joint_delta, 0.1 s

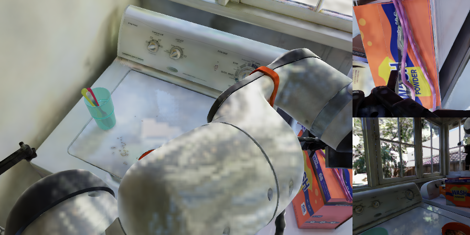R joints -34 11 8 -98 -3 120 -45, 594 -302 296, 15 -10 -98, -32 94 -14, 84. Camera 112 -155 908, 54 28 -79, 46 -89 0

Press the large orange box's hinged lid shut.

R498493501503513485488500
